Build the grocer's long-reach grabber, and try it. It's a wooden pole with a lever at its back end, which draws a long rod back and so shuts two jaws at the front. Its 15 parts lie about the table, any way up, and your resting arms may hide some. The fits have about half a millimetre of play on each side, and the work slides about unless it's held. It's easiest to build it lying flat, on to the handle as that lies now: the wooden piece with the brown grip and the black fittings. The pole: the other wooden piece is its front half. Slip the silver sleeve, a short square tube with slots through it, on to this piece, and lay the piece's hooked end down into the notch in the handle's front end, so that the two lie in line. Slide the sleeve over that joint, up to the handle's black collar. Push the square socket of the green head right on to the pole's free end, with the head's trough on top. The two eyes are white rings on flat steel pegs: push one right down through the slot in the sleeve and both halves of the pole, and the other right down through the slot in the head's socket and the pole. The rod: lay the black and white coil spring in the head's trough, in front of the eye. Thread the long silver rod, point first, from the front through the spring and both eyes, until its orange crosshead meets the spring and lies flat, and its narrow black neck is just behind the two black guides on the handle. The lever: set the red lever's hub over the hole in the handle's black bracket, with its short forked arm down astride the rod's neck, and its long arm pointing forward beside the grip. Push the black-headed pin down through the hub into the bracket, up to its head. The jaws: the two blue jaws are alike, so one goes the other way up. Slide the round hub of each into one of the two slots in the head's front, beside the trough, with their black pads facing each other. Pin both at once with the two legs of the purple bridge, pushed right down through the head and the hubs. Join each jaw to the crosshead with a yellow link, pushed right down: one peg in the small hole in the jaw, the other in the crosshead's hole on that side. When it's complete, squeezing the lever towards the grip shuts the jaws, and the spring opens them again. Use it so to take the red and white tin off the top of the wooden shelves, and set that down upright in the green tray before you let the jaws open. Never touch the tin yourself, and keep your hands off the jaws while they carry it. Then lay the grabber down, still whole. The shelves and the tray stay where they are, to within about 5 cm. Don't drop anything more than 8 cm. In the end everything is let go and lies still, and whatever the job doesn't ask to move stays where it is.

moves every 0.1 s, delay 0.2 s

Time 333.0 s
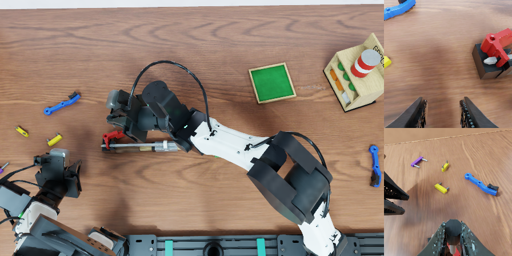C571 R436688322407533513514502599012 L413712302514557581599499483025

R491515497503495501490 L502502499
R494513498502496501490 L502502499
R495504498503496502490 L502501499
R496501497502496502490
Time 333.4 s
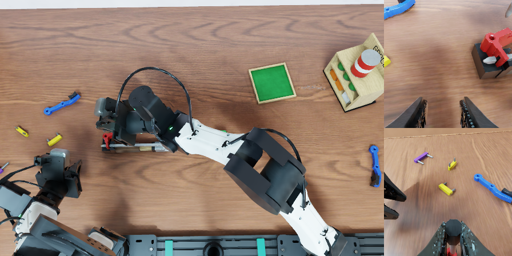C571 R432697321406534509510501599012 L413712301515557581599499483025

R496496497502496503490
R496493497502496503490
R497493497502497502490
R497493497502497502490
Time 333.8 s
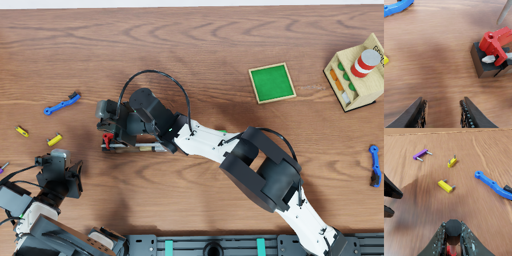C571 R431699321406534509509500600012 L413712301515557581599498483025

R497493497502497502490
R497493498502497502490
R497493497502497502490
R497493497502497502490
R497493497502497502490
R497493497502497502490
R497493497502497502490
R497494498502497502490
R498494498
R498495500
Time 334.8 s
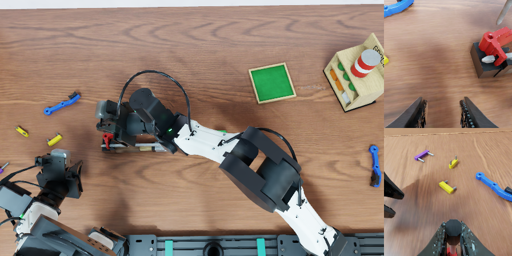C571 R431698321406533508508499600012 L413712301515557581599498483025

R498496500
R499496501
R499496501
R499496501
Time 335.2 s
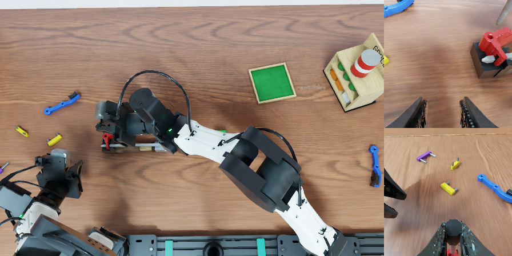C571 R431698320406532506506499600012 L413712301515557581599498483025

R499496501
R499496501
R499496501
R499496501
R499497501
R499497501
R499497501
R498498501
R498500501
R498503500501500500490
R498507500
R498508499
R498507499500500499490
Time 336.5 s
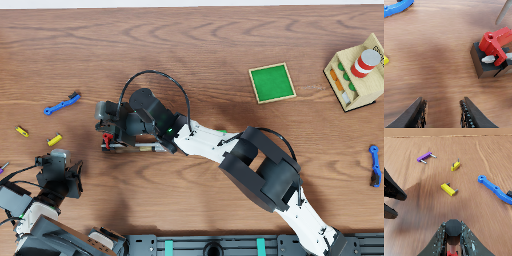C571 R430698321405532507506498600012 L413712301515557581599498483025

R498507499
R499504499
R499503500
hold
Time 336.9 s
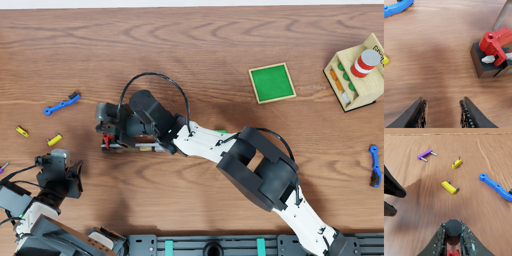C571 R430700320406532506506498600012 L413712301515557581599498483025

hold
hold
hold
hold
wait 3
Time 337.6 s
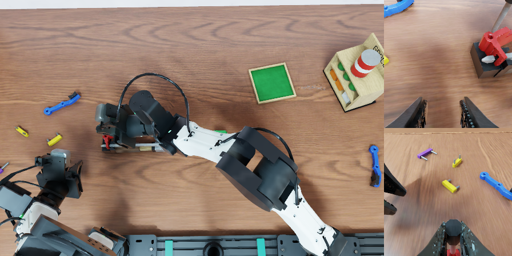C571 R430701320406533506506498600012 L413712301515557581599498483025

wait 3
R500501500
R500502500500500499490
R500503500
R500504500
R500505500500500499490
R500505500
R500503499
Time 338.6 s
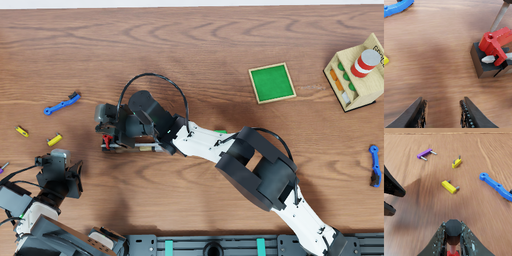C571 R430701320406533506506498600012 L413712301515557581599498483025

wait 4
R501501500
R501502500
R501503501
R502503501499500499490
R502504501
R502503501
R502503502
R502503502
R502503501
R502502501
R502502501
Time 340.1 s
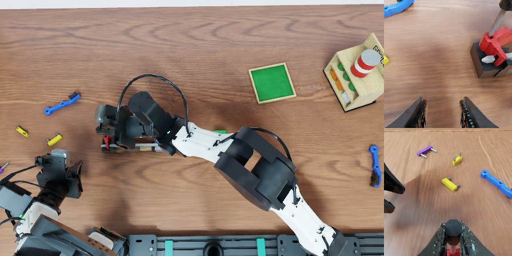C571 R430702320406533506506498600012 L413712301515557581599498483025

R502502501
R502502502
R502502501
R502502501
R502502501
R502502502
R502502501
R502501501
R502502501
R502502501
R502502501
R502501501
R502501501
R502502501
R502501501
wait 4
R501502500499500499507
R501503499
R500505499
R500507500500500499500
R501510500
